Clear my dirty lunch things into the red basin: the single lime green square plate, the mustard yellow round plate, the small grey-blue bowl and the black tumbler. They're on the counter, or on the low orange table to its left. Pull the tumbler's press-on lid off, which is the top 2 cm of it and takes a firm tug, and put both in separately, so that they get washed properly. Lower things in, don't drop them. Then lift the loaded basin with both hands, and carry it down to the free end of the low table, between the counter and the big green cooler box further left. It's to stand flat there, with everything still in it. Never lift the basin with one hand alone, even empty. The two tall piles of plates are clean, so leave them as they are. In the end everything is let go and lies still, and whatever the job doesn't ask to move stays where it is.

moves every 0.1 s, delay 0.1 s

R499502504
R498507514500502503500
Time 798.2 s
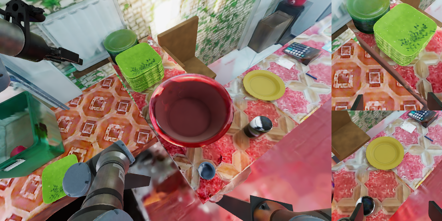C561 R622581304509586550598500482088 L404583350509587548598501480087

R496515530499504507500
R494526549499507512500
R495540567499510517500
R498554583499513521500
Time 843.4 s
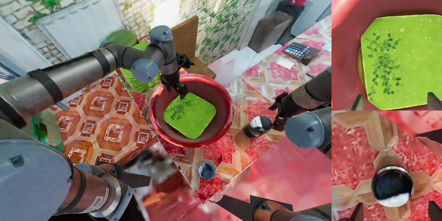C561 R596649312492600503463500407087 L498648346512599488568483428087

L547497430506548500500
L551496416507556499500
L553496403508563499500
L551495393508568499500
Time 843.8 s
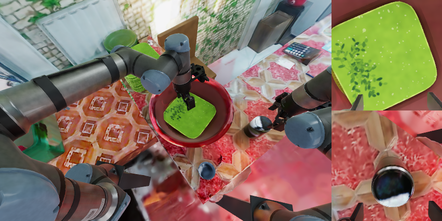C561 R596649312492600503463500407087 L511648326507599489527488404087

L548495386508572499500
L542495382508573499500
L535495381508573499500
L527495383507571499500
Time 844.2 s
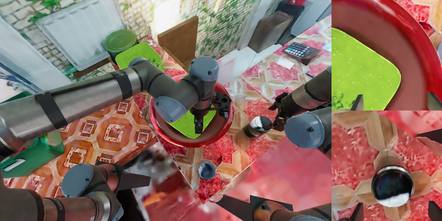C561 R596649312492600503463500407087 L522647298502600493468494406087

L520495389507567499500
L513496399506561499500
L508496412505553500500
L504497429504543500500
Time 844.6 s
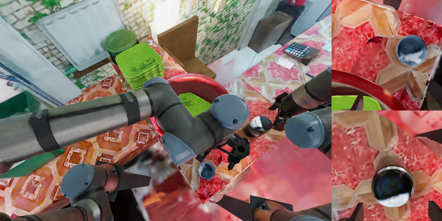C561 R596649312492600503463500407087 L526646273500600498425499434087

L502497448503532500500
L500498467502521500500
L500498481501512500500
L500498491501506500500
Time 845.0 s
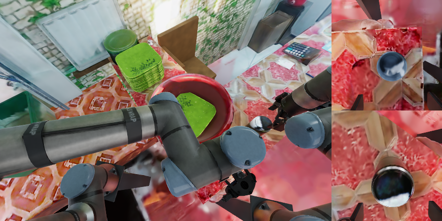C561 R596649312492600503463500407087 L526646264499600500413499451087

L500498496
L500499498
hold
hold
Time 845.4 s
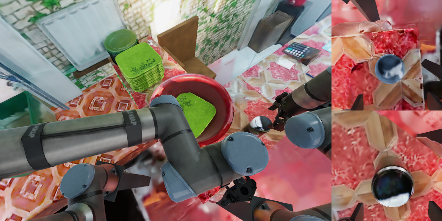C561 R596649312492600503463500407087 L526645263499600500412500453087

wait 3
L502516501
L504551502
L502584501
L499593500
L497575499
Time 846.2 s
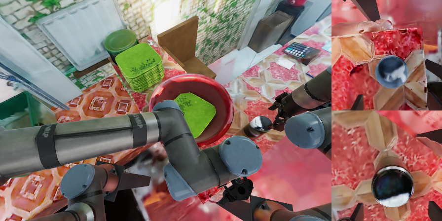C561 R596649312492600503463500407087 L527660263500600501412500453087

L497550499
L497528499
L498515500
L499508500
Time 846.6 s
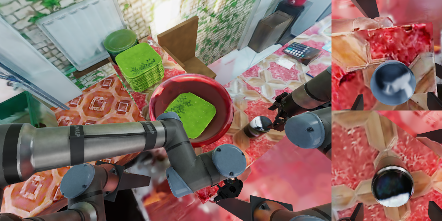C561 R596649312492600503463500407087 L526669263500600501412500453087

L499504500
L500502500
hold
hold
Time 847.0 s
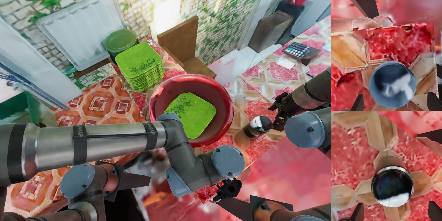C561 R596649312492600503463500407087 L526670263500600500412500453087

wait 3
L501504499
L502509498
L503514497
L503518496
L502520496
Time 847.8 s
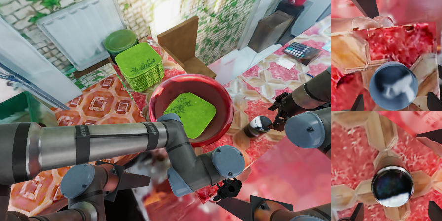C561 R596649312492600503463500407087 L527672262499600500412500453087

L501521497
L500522498
L500522498
L500522499
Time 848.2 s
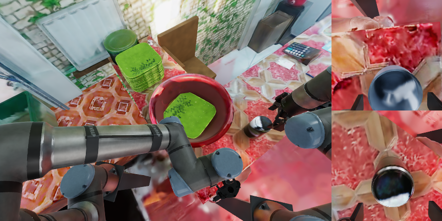C561 R596649312492600503463500407087 L527678262499600500412500453087

L500522499
L499522499
L499522499
L499517499
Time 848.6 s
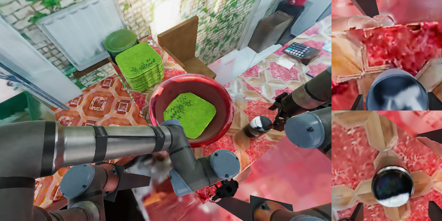C561 R596649312492600503463500407087 L527682262499600500412500453087

L499512499
L499507499499500500460
L500504499499500500460
L500502499500500500460
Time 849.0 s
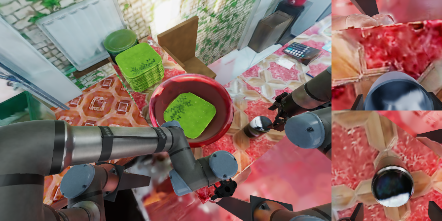C561 R596649312492600503463500407087 L527685262499600500412500453087

hold
L499487500500500500460
L499473500500500500460
L499453500500500500460
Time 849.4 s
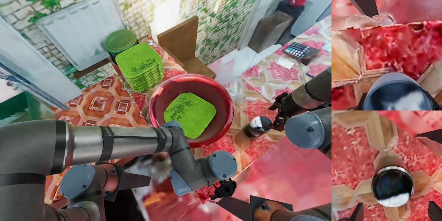C561 R596649312492600503463500407087 L527685261499600500412499453076

L501435501
L498423507
L495417512
L491417522
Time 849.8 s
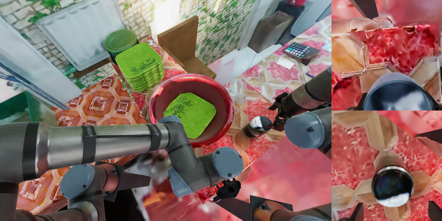C561 R596649312492600503463500407087 L527670262499600500412499453076

L487418531
L484421539
L481424545
L479427550
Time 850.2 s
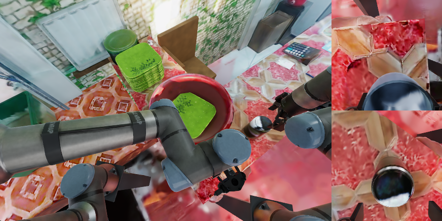C561 R596649312492600503463500407087 L524651270499600500412499453076

L478430553
L477431554
L476432555
L481447542
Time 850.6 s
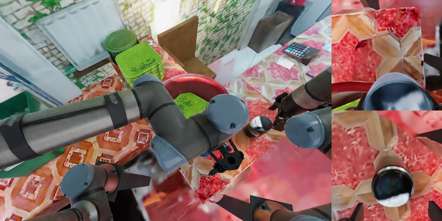C561 R596649312492600503463500407087 L518633284499600500412499453076

L486463528
L491477516
L495487508
L497492504
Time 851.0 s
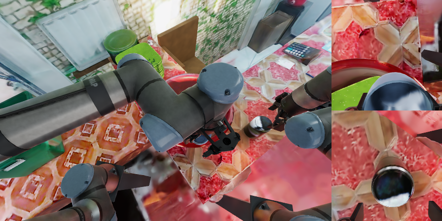C561 R596649312492600503463500407087 L516627289499600500412499453076

L498494501
L499496500
L500497500
hold
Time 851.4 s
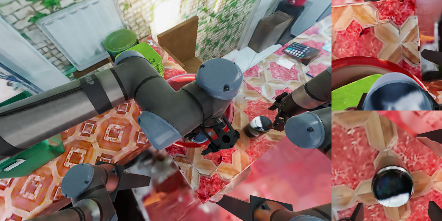C561 R596649312492600503463500407087 L515626290500600500412500453076

hold
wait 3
L500511511500497500490
L496534542500488500490
L486566581500477500490
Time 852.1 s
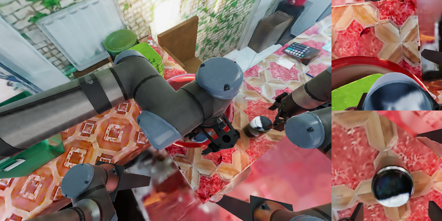C561 R596649312492600503463500407087 L515628293500600500413500450076

L469597616500465500490
L470584600500470500490
L454594607500466500490
L462569576500475500490
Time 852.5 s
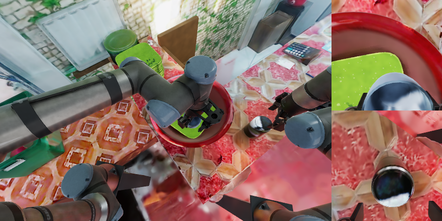C561 R596649312492600503463500407087 L510647316500600500427500431076

L453572575500474500490
L456561560500478500490
L466545544500483500490
L477530528500489500490
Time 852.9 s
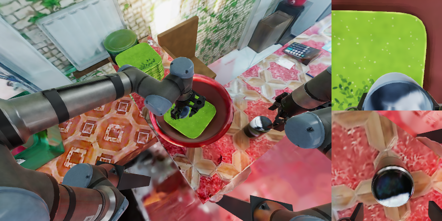C561 R596649312492600503463500407087 L500662333500600500443500418076

L487517515500494500490
L493509507499497500490
L496505503
L498503501
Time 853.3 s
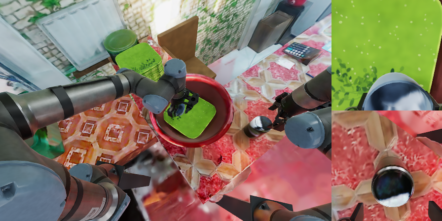C561 R596649312492600503463500407087 L497666337500600500447500415076

L499502500
hold
hold
hold
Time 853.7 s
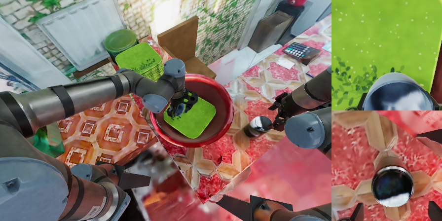C561 R596649312492600503463500407087 L497667337500600499447499415076

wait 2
L500505499
L500510500
L500516500
L500519500
L500521500
L500522500
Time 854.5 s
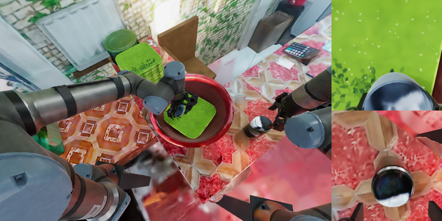C561 R596649312492600503463500407087 L497671336500600499447499415076

L501523501
L501523501
L501518501
L500512501
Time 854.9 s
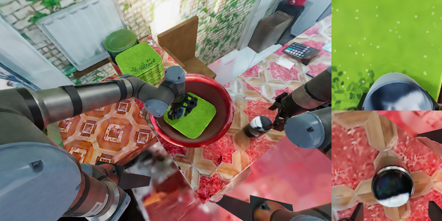C561 R596649312492600503463500407087 L497677336500600499447499415076

L500507500501500500514
L500503500501500500511
L500501501501500500511
L500500501501500500511
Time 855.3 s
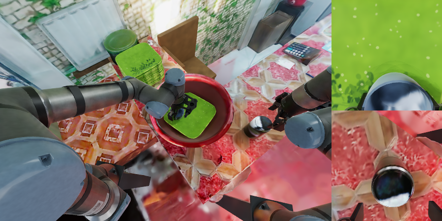C561 R596649312492600503463500407087 L497678336500600500447500415077

L501480501500500500510
L501461500
L514446497
L527437495
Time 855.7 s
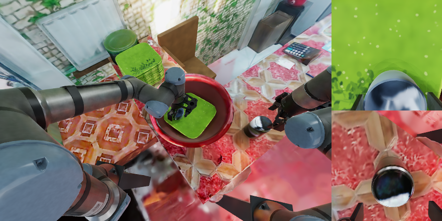C561 R596649312492600503463500407087 L497673336500600500447500415087

L526450495
L520464496
L512479497
L507488498
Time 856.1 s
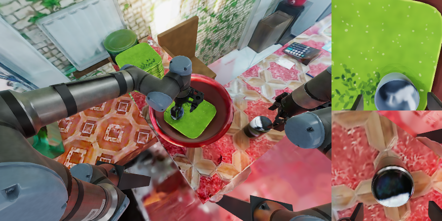C561 R596649312492600503463500407087 L503662335500600500447500415087

L504493499
L502496500
L501497500
hold
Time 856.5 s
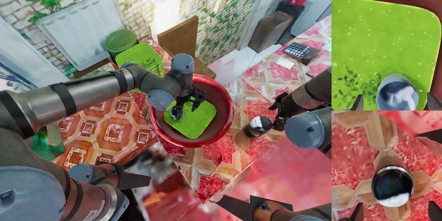C561 R596649312492600503463500407087 L503661335500600500447500415087

hold
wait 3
L504501500500499499500
L518500501500497494500
L538498501499494488500
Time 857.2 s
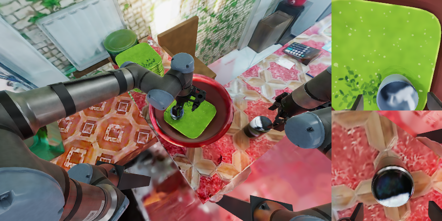C561 R596649312492600503463500407087 L505660335502600500448501415087

L563494501497492480500
L587488500495489472500
L607479498492488465500
L622468494489488459500
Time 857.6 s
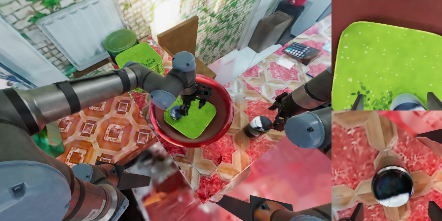C561 R596649312492600503463500407087 L523658335523597497456508410087

L629457489485489456500
L600463489488493465500
L598454484485495465500
L594447478484497465500
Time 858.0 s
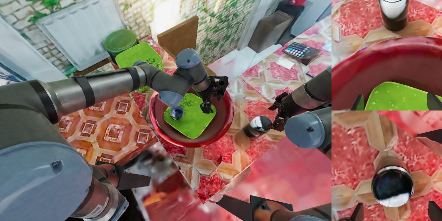C561 R596649312492600503463500407087 L548649333550586491466511407087

L594438471481500463500
L588433465479503463500
L576432462479505465500
L560438462481507469500
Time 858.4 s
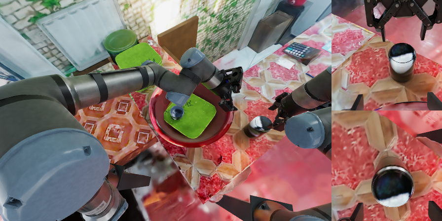C561 R596649312492600503463500407087 L570635327574564480468506405087

L545447465484507475500
L530461473488507482500
L518475481492505489500
L510486489495503494500
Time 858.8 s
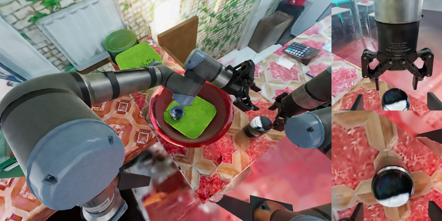C561 R596649312492600503463500407087 L580622319583545468464501407087

L505494494497502497500
L503498497
L502500498
hold
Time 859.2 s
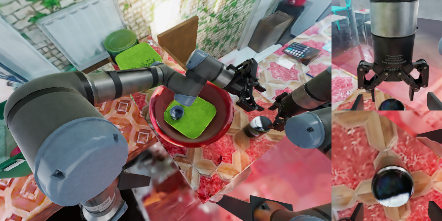C561 R596649312492600503463500407087 L581621318584542466463500407087

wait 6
R500505500
R501511500
R501516500
R501520500
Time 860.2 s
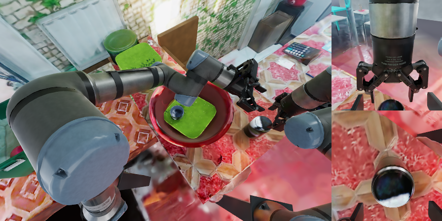C561 R596650312492600503463500407087 L582621317584542466462500407087

R501522500
R501523500
R501523500
R501523500
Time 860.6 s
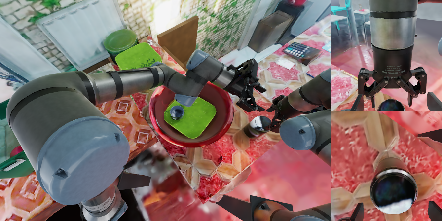C561 R596655312492600503463500407087 L582621317584542466462500407087

R501523500
R501523500
R501524500
R501524500
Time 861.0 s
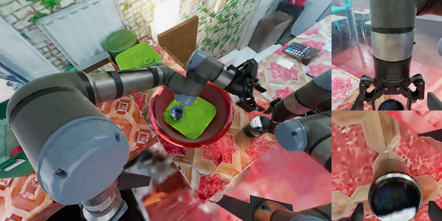C561 R596661312492600503463500407087 L582621317584542466462500407087

R501518500
R501512500
R500507499
R500504499
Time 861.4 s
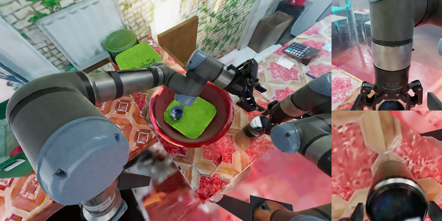C561 R596665312492600503463500407087 L582621317584542466462500407087

R500502499500500500460
R500501500500500500460
R500500500500500500460
hold
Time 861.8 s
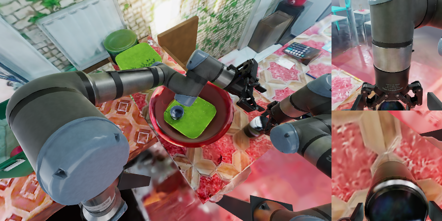C561 R596665312492600504463500407082 L582621317584542466462500407087

R500500500500500500460
R500500500500500500460
R500491500500500500460
R500482500
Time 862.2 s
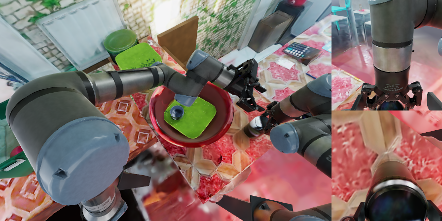C561 R596665312492600503463500407082 L582621317584542466462500407087

R500467500
R500454501
R500445501
R500439501
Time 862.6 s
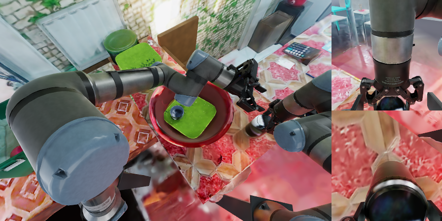C561 R596656312492600503463500407082 L582621317584542466462500407087

R500437501
R500435500
R500435500
R500435500
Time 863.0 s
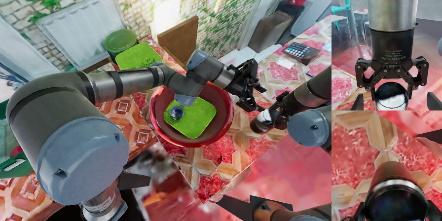C561 R596643312492600503463500407082 L582621317584542466462500407087

R500435500
R500435500
R500450500
R500465500
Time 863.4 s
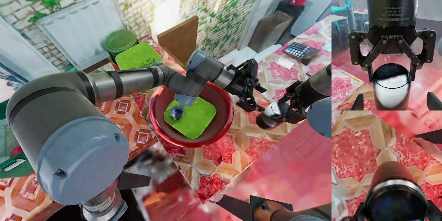C561 R596628312492600503463500407082 L582621317584542466462500407087

R500479500
R500488500
R500494500
hold
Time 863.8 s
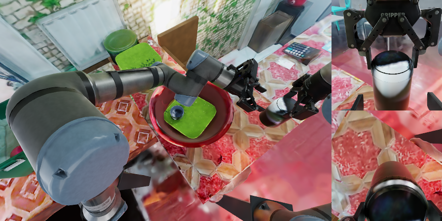C561 R596622312492600503463500407082 L582621317584542466462500407087

hold
R500504500
R500504500
R500504500
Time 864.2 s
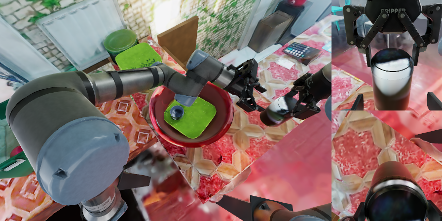C561 R596622312492600504463500407082 L582621317584542466462500407087

R500503500
hold
hold
hold
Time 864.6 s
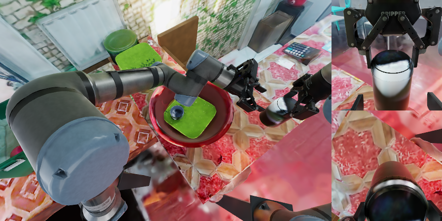C561 R596623312492600503463500407082 L582621317584542466462500407087

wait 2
L504502499
L509504497
L514506495
L517508493
L519509492
L520509492
